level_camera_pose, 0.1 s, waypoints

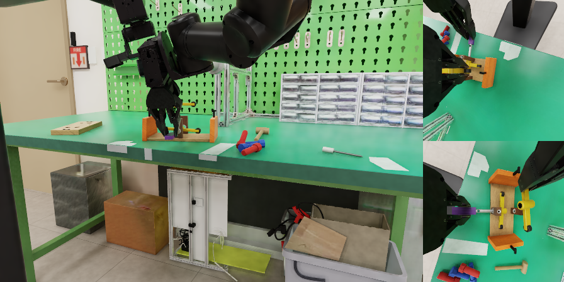R -112 125 776, 10 92 38, 99 -6 -11, 22. L -158 52 917, 25 97 0, -4 1 100, 14. Camera 172, 0 19 98, 100 0 0
R472531444510592538599494489022 L460513479525597500496501600014

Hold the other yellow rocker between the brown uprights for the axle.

R472531444510592537599494489000 L463516480525597498503501600000
